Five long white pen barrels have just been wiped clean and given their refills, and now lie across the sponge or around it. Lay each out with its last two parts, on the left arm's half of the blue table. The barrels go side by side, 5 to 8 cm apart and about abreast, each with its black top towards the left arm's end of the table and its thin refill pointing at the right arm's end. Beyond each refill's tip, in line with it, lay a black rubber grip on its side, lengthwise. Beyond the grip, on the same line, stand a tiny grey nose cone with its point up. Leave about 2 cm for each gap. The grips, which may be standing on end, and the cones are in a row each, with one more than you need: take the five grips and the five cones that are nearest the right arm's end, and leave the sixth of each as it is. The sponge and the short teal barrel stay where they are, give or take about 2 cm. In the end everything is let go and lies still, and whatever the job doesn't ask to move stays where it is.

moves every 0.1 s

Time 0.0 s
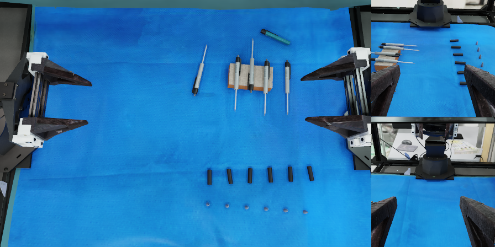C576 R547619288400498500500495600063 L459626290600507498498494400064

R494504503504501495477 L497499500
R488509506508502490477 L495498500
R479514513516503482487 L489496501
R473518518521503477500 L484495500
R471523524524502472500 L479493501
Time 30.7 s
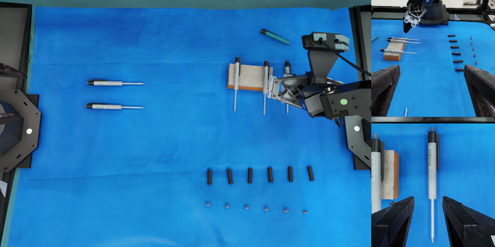C576 R565679316503586551600500494028 L434618291600507498498494400064

R505506502501500496500
R503503501
R502501501
hold
hold
R501508504
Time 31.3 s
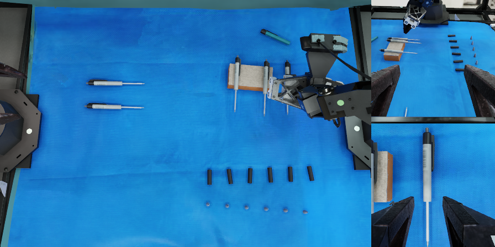C576 R566681316505586551600497494028 L434618291600507498498494400064

R501514507
R500519508
R500521507
R499518504
R500514502
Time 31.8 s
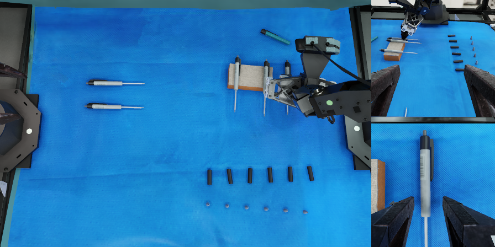C576 R567688319506586551600497494028 L434618291600507498498494400064

R499509500
R500506499
R500504499
hold
hold
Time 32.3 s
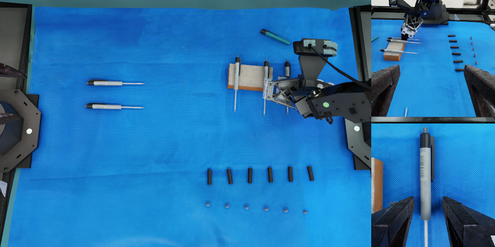C576 R567690319506586551600497494028 L434618291600507498498494400064

hold
hold
R500500499500500500471
R500500499500500500472
R500500500499500500485
R500500500500500500491
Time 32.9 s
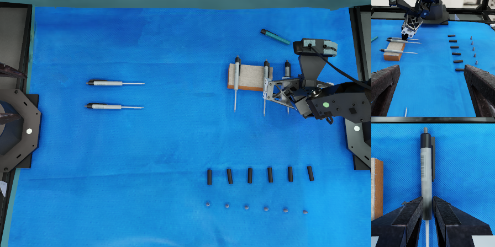C576 R567690319506586551600497494009 L434618291600507498498494400064

R500500500500500500491
R501500500500500500491
R500494500
R500489499
R500483500
R498479501
R496482501
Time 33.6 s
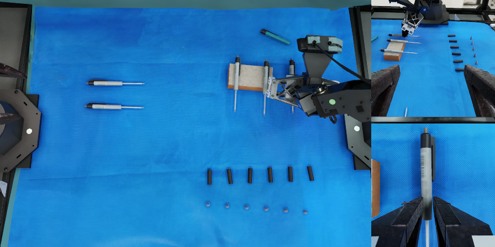C576 R568686319507586551600495494009 L434618291600507498498494400064

R494486501
R493490501
R493493501
R494494501
R493495501
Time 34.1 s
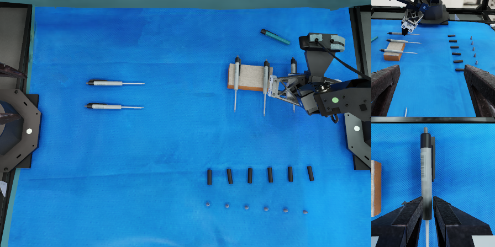C576 R568685319507586551600496493009 L434618291600507498498494400064

R494494502
R495496501
R496497501
R499499501
R499499500
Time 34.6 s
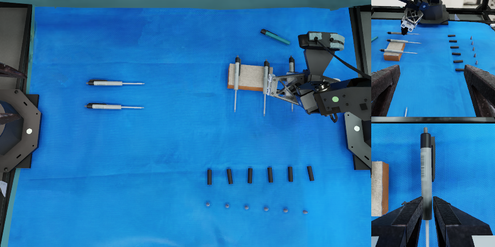C576 R567684319506586551600497494009 L434618291600507498498494400064

hold
hold
R496492499500499500491
R492484498500497500491
R474479492499490500491
R459476486499483500491
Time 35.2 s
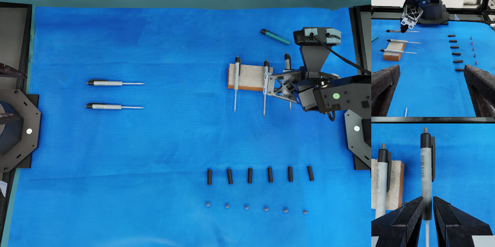C576 R563679319504586552600497499009 L434618291600507498498494400064

R446479482500478500491
R440484480500475500491
R436490479500474500491
R434493478500474501491
R433495478499473501491
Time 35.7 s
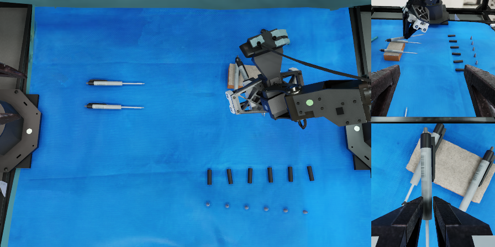C576 R535671312483586549592496540009 L434618291600507498498494400064

R434497478499473501491
R433498478499474501491
R432499477499474501491
R432501476499473501491
R432501476499473502491
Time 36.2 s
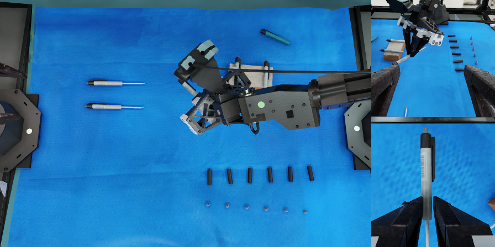C576 R507671305465586537567495574009 L434618291600507498498494400064

R432503476499474502491
R433503478499475502491
R433504478498475503491
R433506479498475503491
R433509481498476503491
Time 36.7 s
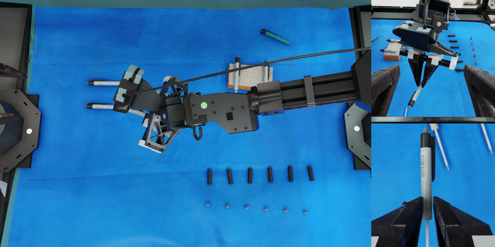C576 R481675296454586521533494594009 L434618291600507498498494400064

R434511482498477503491
R444516485497480502491
R451517488497484502491
R466515492497490503491
R479514494498495503491
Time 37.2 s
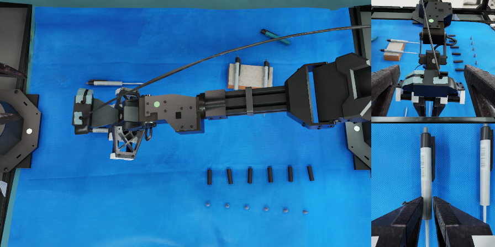C576 R458687291451587505502495600009 L434618291600507498498494400064

R488507498498498504491
R491503499498500504491
R493496499498501504491
R495494499499501503491
R496494500
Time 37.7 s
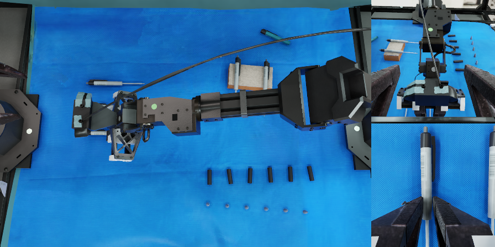C576 R457690290450586504500496600009 L434618291600507498498494400064

R496494500
R496493500499501502529
R496493500499501502529
R497494500499501502522
R497495500499500502505
R498496500
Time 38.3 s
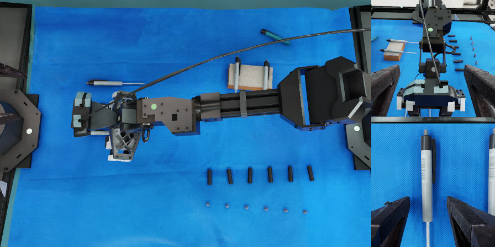C576 R456690290449586504501496600037 L434618291600507498498494400064

R499496500
R499496501
R499496500
R500497500
R499496499
R499496500
R499496500
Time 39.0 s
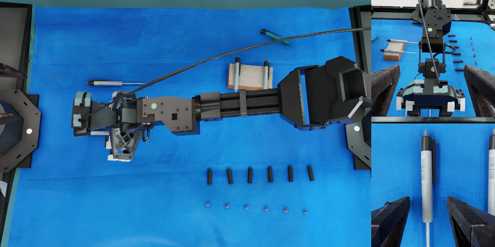C576 R456690290449586503501496600037 L434618291600507498498494400064

R500497500
R499496500
R499497500
R500497501
R499497500
R499497500
R500497501
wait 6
R500502500
hold
hold
R501491500
R501480500
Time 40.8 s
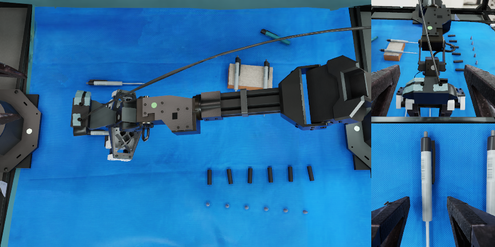C576 R456688290449586503500496600037 L434618291600507498498494400064

R512470505499508500500
R524466509499516501500
R541473515500526500490
R552483519501531500490
R558491516501532499494
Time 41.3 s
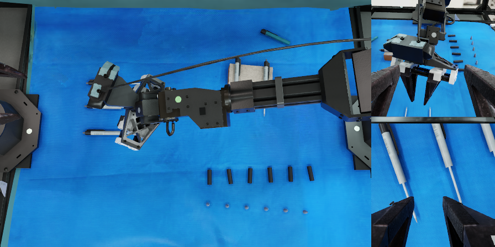C576 R471675298452586520537499593028 L434618291600507498498494400064

R559494515501531499500
R560498516502532498500
R561500517502532498500
R561502518502532498500
R562504519502533497500
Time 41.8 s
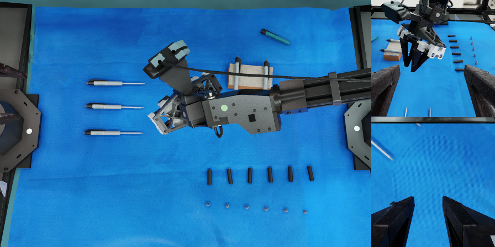C576 R497671306468585541580501560028 L434618291600507498498494400064

R563506520501533496500
R563507520501534496500
R561508520501533496500
R560510521501532496500
R551510521502528496500
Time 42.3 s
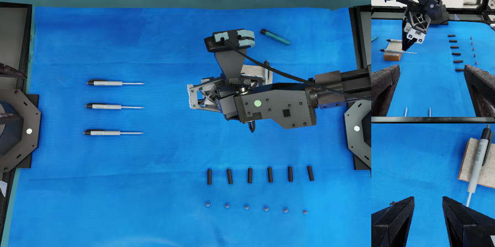C576 R521670312492586550599501513028 L434618291600507498498494400064

R545512518501524495500
R533512512501516495500
R525513508501511495500
R515513504501506496500
R510511503501503496500
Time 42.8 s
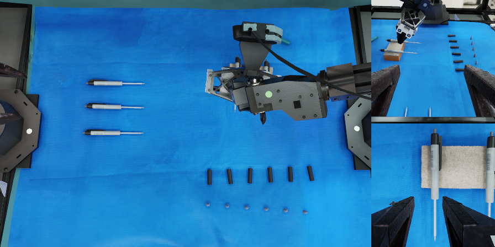C576 R531671316503586550600501493028 L434618291600507498498494400064

R507511503501501496500
R506510502501501496500
R506510502501501496500
R506510502501501496500
R505509502501500496500
R503509502501500497500
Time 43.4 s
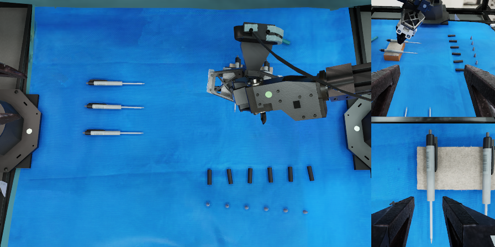C576 R532672316505586551600499492028 L434618291600507498498494400064

R502506501
R502503501
R500502500
hold
hold
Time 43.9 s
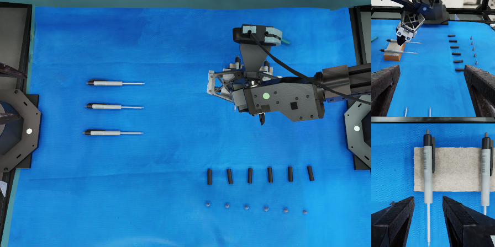C576 R533673317506586551600498492028 L434618291600507498498494400064

hold
hold
R500507503
R501514506
R501521507
R501523506
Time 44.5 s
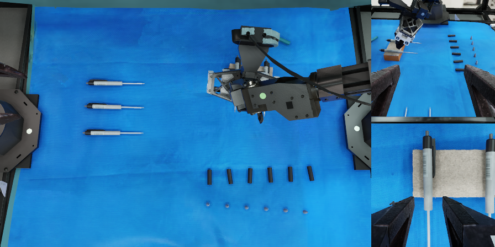C576 R533678318506586551600498492028 L434618291600507498498494400064

R501519504
R501514501
R501509500
R500507500
R500504500
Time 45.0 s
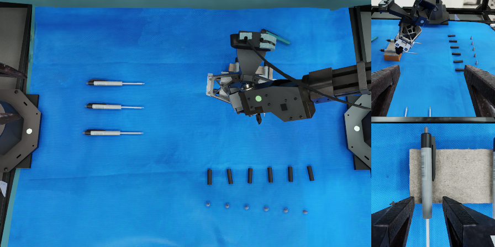C576 R533683319506586551600498492028 L434618291600507498498494400064

hold
hold
hold
hold
R501501500500499500472
R501501500500499500472
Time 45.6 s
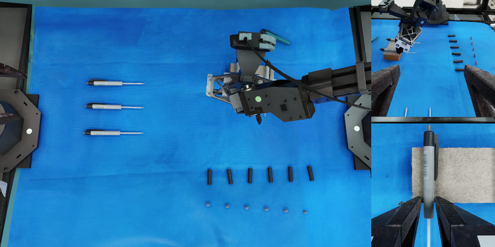C576 R533684319506586551600498493012 L434618291600507498498494400064

R501500500500500500485
R500499500500500500492
R500499500500500500492
R500499500500500500492
R500494500
R500488500
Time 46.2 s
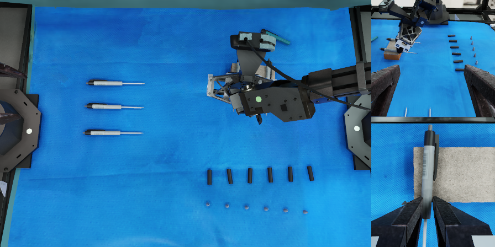C576 R534684319507586551600497492009 L434618291600507498498494400064

R499482500
R498477500
R495479500
R495484500
R494488500
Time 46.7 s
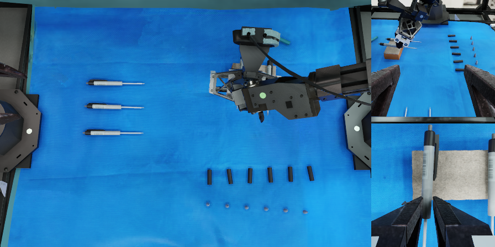C576 R535679319508586551600496492009 L434618291600507498498494400064

R494491499
R494492500
R494493500
R496494500
R497496499
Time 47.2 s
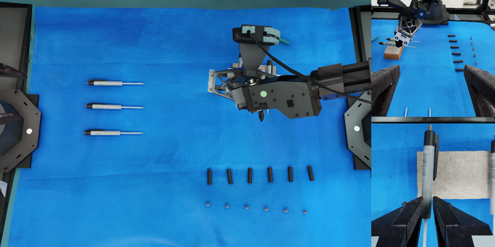C576 R533677319506586551600497492009 L434618291600507498498494400064

R499498500
hold
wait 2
R495497497500497500492
R488494493500493500492
R474493483500484500492
